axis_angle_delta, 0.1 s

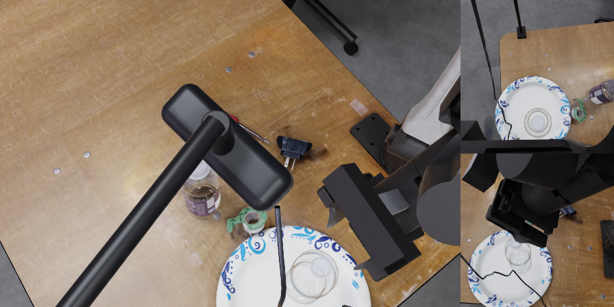R 266 76 263, 65 -7 -76, -12 -99 -1, 55. Camera 456 94 821, -23 -33 -92, -81 58 0

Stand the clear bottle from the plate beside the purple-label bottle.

position: -0.8 -0.1 -1.9; rotation: -0.17 0.73 -0.66 3.9
